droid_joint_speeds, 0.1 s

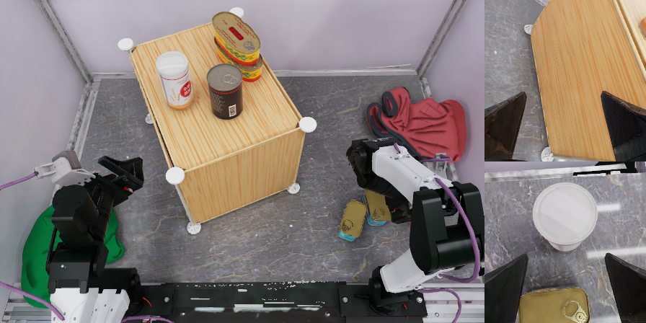R joints 9 89 54 -75 58 114, 215 -396 108, -5 -86 -50, -100 6 1, 84. L joints 0 21 33 -23 -2 -35, 237 292 254, 98 4 -20, 15 -82 56, 84. Camera -156 1 961, 50 3 -86, 1 -100 -3

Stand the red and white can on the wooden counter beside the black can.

[-0.12, 0.03, -0.20, 0.40, 0.04, -0.21, 0.00, 0.00, 0.00, 0.00, 0.00, 0.00, 0.00, 0.00]
